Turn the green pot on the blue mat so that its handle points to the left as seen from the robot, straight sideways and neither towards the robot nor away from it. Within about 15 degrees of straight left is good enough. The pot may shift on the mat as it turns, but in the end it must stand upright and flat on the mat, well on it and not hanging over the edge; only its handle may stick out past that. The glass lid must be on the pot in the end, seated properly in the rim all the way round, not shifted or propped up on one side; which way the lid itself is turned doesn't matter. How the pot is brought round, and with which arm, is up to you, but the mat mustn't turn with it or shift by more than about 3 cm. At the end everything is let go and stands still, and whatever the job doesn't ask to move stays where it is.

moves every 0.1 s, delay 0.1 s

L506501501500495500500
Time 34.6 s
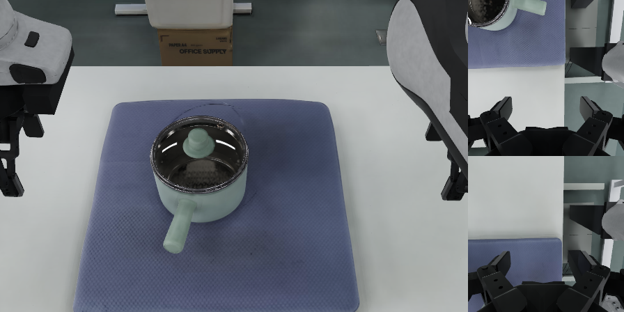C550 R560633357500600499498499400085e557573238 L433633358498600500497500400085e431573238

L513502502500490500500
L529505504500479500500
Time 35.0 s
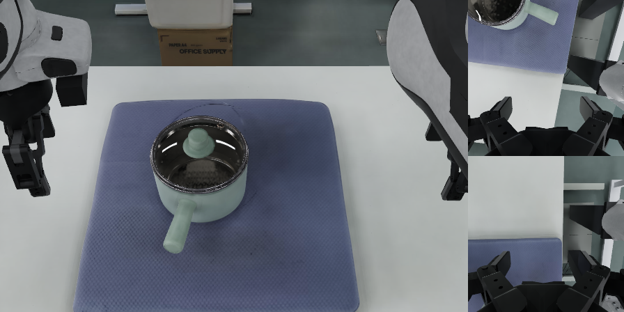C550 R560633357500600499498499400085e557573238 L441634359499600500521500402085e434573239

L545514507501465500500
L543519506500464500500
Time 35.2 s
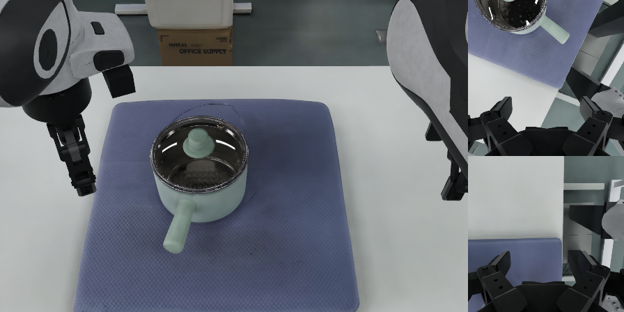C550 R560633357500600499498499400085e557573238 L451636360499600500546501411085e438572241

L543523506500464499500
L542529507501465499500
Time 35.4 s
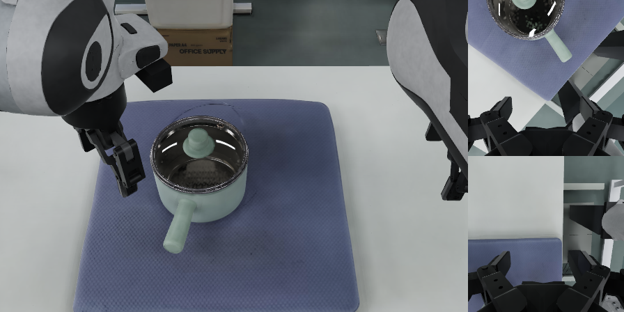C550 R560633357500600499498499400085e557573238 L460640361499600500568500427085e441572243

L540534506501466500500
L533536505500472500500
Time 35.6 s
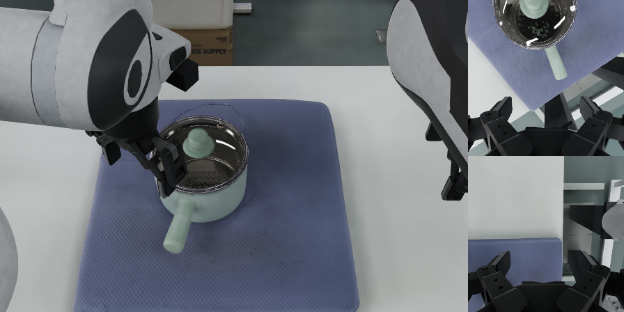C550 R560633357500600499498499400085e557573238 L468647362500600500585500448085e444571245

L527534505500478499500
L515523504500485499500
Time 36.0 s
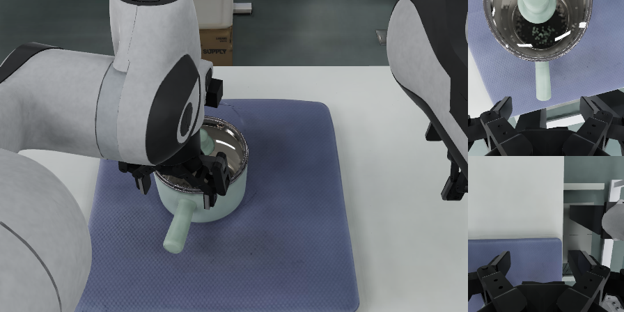C550 R560633357500600499498499400085e557573238 L478659364500600500597500474085e448570250

L501502501
hold
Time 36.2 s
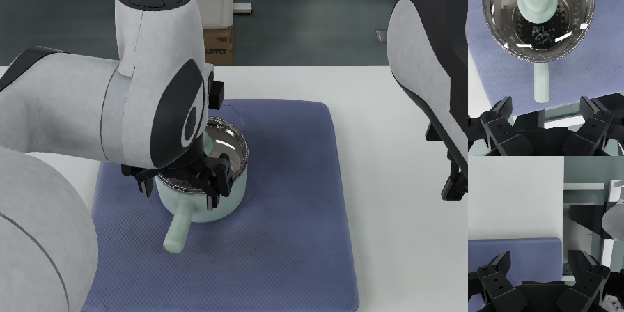C550 R560633357500600499498499400085e557573238 L478660364500600500597500476085e449570250

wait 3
L498509502500500500491
L495518503500499500491
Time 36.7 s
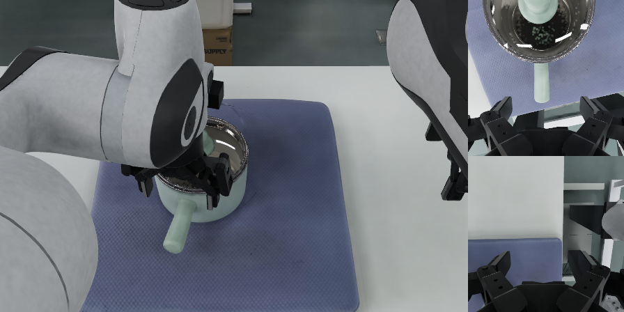C550 R560633357500600499498499400085e557573238 L478660364500600500597500476083e449570251

L494531504500499500482
L496536503500499500488
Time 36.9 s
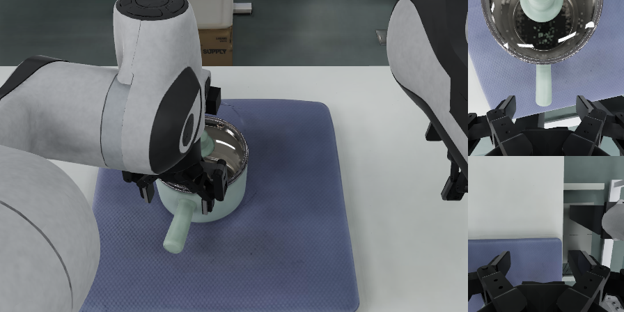C550 R560633357500600499498499400085e557573238 L477665365500600500597500477074e449569252

L499533501500500500485
L500527501500500500494
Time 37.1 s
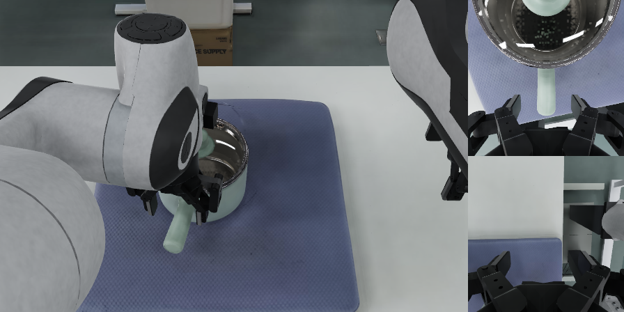C550 R560633357500600499498499400085e557573238 L476672365500600500597500477063e449569256

L500516501501500500493
L500511501
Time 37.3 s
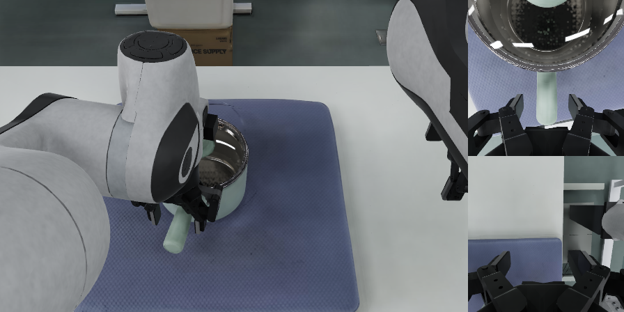C550 R560633357500600499498499400085e557573238 L476677365500600500597500477057e449568258

L500505500500499500460
L501502500500499500460
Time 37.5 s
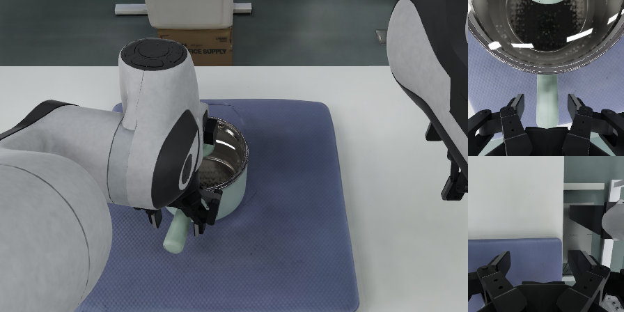C550 R560633357500600499498499400085e557573238 L476679365500600500597500477053e449568259

L500500501500500500460
L500500500500500500460
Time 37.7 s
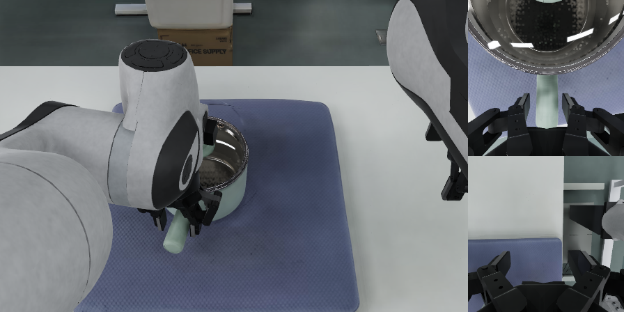C550 R560633357500600499498499400085e557573238 L476679365500600500598500478037e449568259

L500500500500500500468
L500500500500500500472
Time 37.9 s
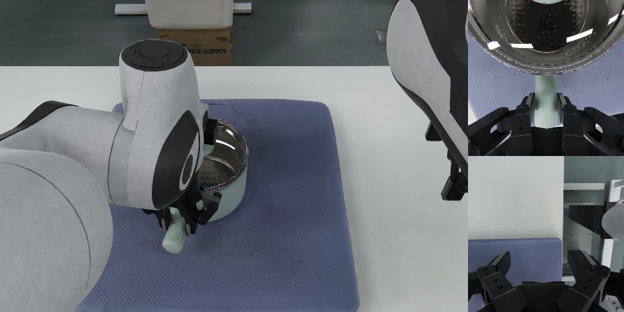C550 R560633357500600499498499400085e557573238 L476679365500600500597500478027e449568259

L500500500500500500472
L500500500500500500472
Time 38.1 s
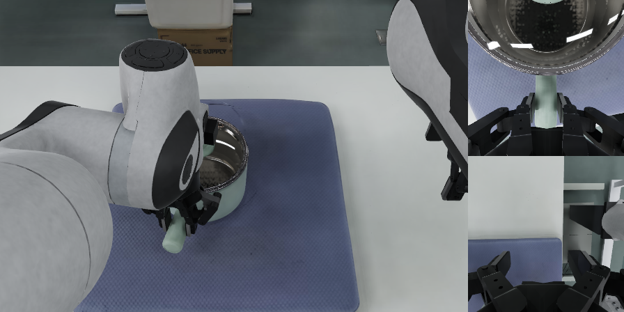C550 R560633357500600499498499400085e557573238 L476679365500600500597500478027e449568259

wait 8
L497500500500503500490
L494500501500506500490
L486500504500513500490
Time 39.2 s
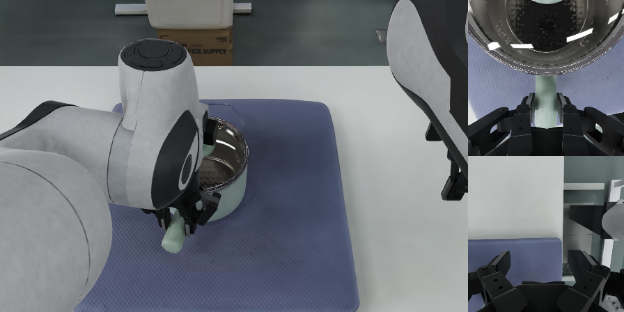C550 R560633357500600499498499400085e557573238 L475679366500600500597500475027e448568259

L481500507500518500490
L477501511500523500490
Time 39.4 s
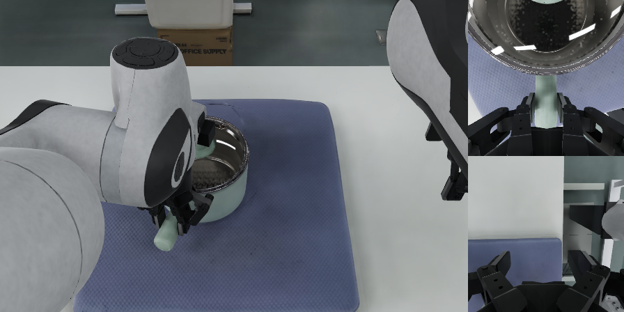C550 R560633357500600499498499400085e557573238 L472679366500600500593500464027e448567260

L477501514500526500490
L478501517500527500490
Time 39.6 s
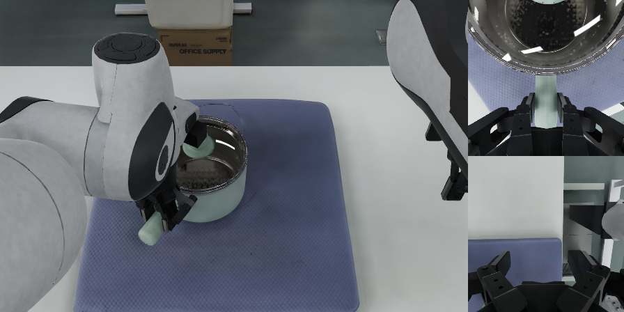C550 R560633357500600499498499400085e557573238 L467679369500600500586500448027e446567262

L479500519500527500490
L481500522500526500490
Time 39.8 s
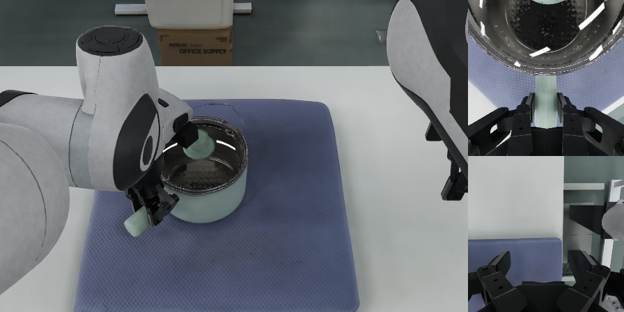C550 R560633357500600499498499400085e557573238 L462679372500600500573500432027e444566265

L484500523499526500490
L486500525500527500490
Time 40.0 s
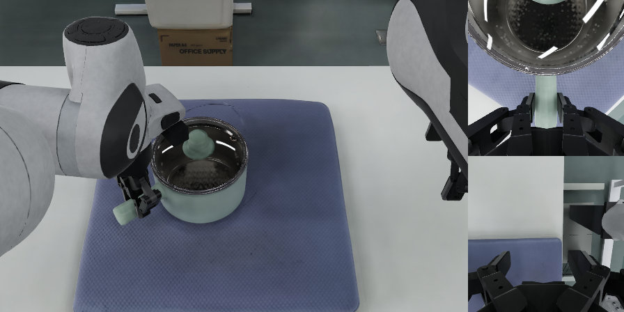C550 R560633357500600499498499400085e557573238 L458679377500600500559500419027e443565270

L488500526500527500490
L492500527500526500490
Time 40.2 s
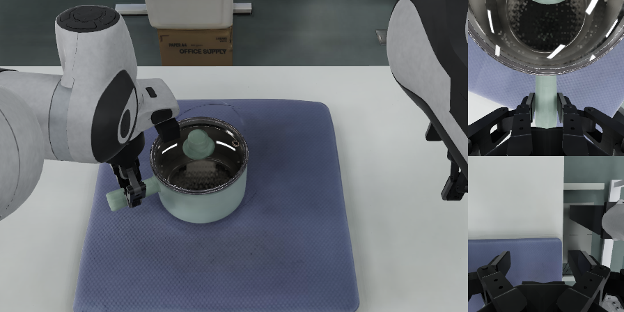C550 R560633357500600499498499400085e557573238 L455679382500600500541500409027e441565275

L494500527499525500490
L497500524499521500490
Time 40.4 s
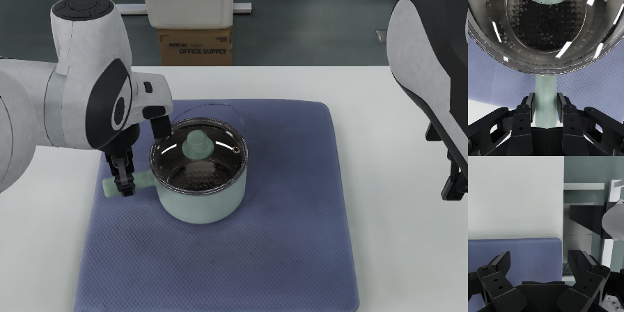C550 R560633357500600499498499400085e557573238 L453679388500600500522500403027e439565280

L498500519500517500490
L501500512500511500490
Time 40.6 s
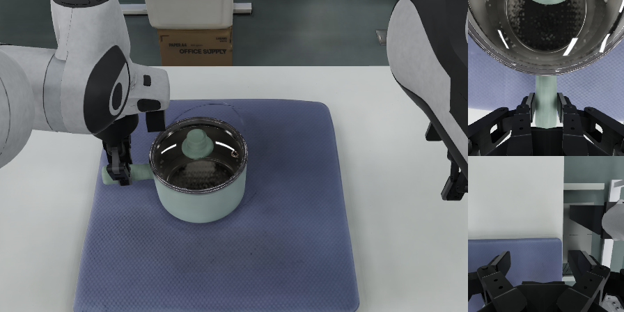C550 R560633357500600499498499400085e557573238 L452679392500600500508500400027e438565285

L502500507500507500490
L501500503500503500490
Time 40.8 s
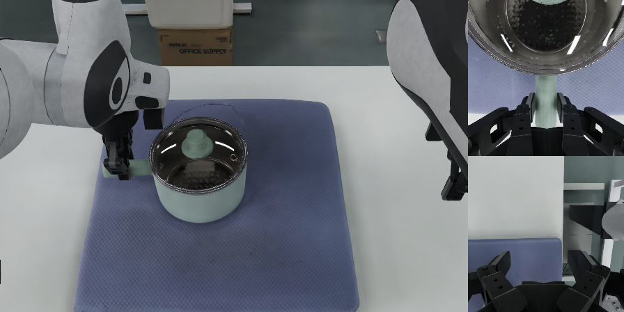C550 R560633357500600499498499400085e557573238 L452679394500600500501500400027e437565287

hold
hold
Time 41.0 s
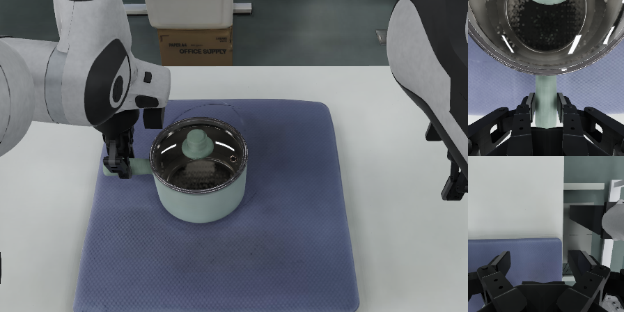C550 R560633357500600499498499400085e557573238 L453679395500600500499500400027e437565288

hold
L501499500500500500540
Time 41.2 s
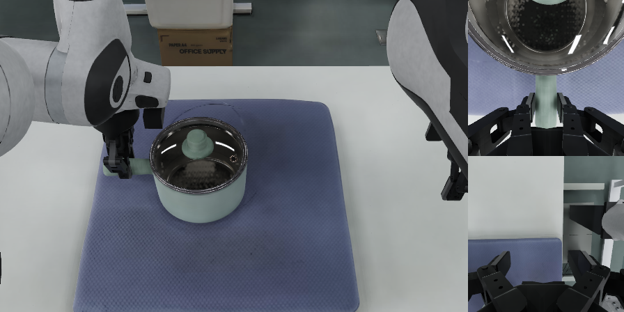C550 R560633357500600499498499400085e557573238 L453679395500600500499500400027e437565288

L501498500500500500540
L501496500500500500540
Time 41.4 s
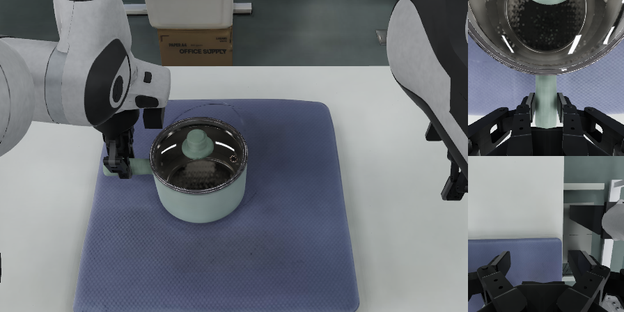C550 R560633357500600499498499400085e557573238 L453679395500600500499500400032e437565288

L500495500500500500540
L499481499500500500539
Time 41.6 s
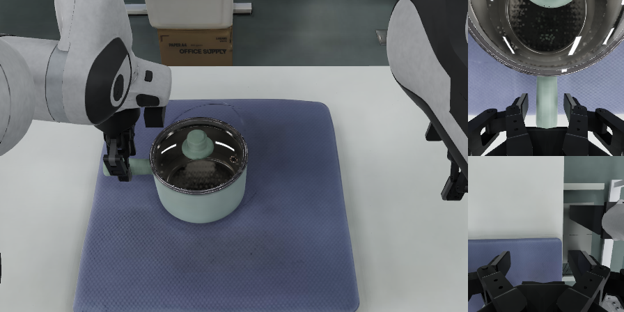C550 R560633357500600499498499400085e557573238 L453678395500600500499500400050e437565287

L500468499500501500530
L498452499500501500521
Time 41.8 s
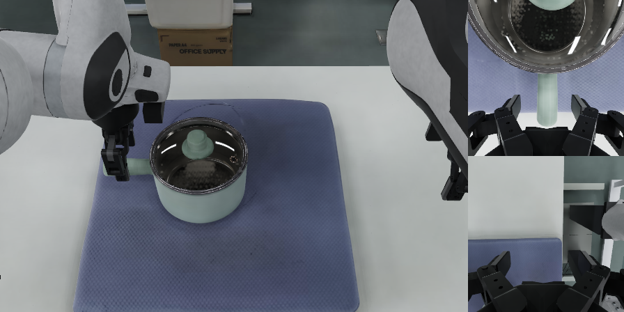C550 R560633357500600499498499400085e557573238 L453674395500600500499500400069e437565285

L496448498499500500512
L493452499
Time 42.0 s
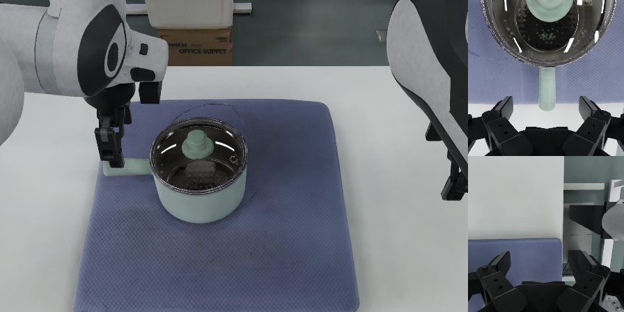C550 R560633357500600499498499400085e557573238 L452664395500600501499501400084e438565281

L491457499
L495478499
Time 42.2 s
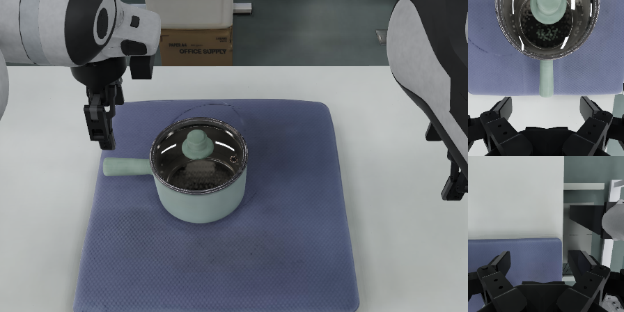C550 R560633357500600499498499400085e557573238 L451654395500600500499500400085e438565278

L498494499
L501504500
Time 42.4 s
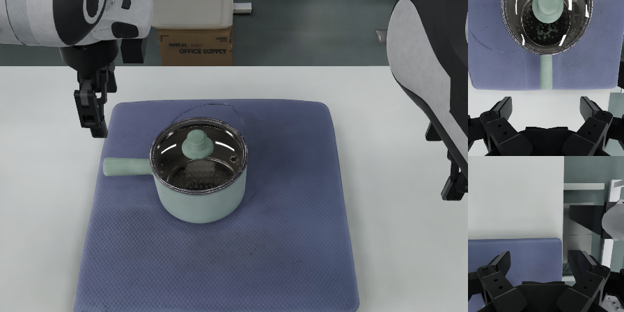C550 R560633357500600499498499400085e557573238 L449649395500600500499500400085e438565277

L501502501
hold
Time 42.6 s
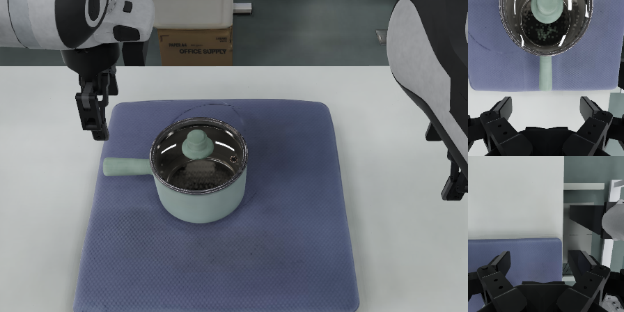C550 R560633357500600499498499400085e557573238 L450650395500600500499500400085e438565277

hold
hold
